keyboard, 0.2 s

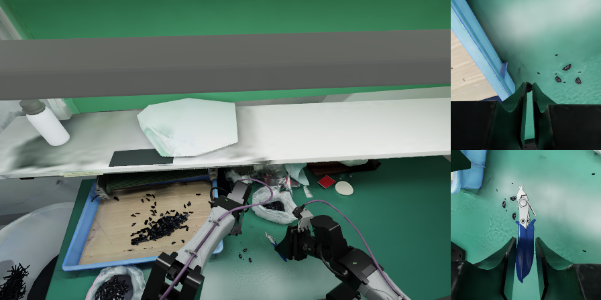R 190 754 245, -60 63 49, 80 50 34, 23. L 19 773 308, 6 95 30, 96 2 -26, 7. Camera 866, 0 73 68, 100 0 0

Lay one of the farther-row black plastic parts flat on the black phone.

R> d14 r2 w12 i2 q1 l3 x23 L> d6 f16 w22 i1 q4 x7
